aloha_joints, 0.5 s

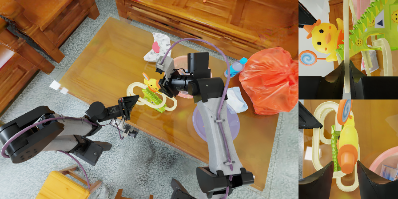R joints 33 130 135 -60 -42 -42, 396 57 437, 0 79 -61, 100 -1 -1, 38. L joints -20 89 9 75 26 95, 320 146 361, 69 -72 -8, -1 10 -100, 7. Camera 151 -3 986, 29 14 -95, 44 -90 0
[-0.353, 1.555, 0.153, 1.314, 0.455, 1.665, 0.08, 0.575, 2.266, 2.361, -1.051, -0.727, -0.740, 0.44]

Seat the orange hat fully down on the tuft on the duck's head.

[-0.353, 1.545, 0.154, 1.298, 0.448, 1.656, 0.49, 0.507, 2.091, 2.181, -1.079, -0.510, -0.414, 0.64]
